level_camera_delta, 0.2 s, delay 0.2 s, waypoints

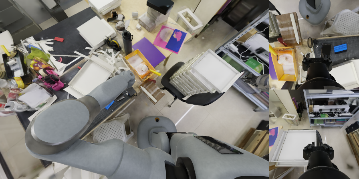R 787 651 243, 40 85 35, 67 0 -74, 24. L -74 776 212, -7 99 11, -82 1 -57, 69. Camera 872, 0 97 25, 100 0 0

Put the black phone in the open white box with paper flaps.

R501501500500499500501 L452494494503502502518
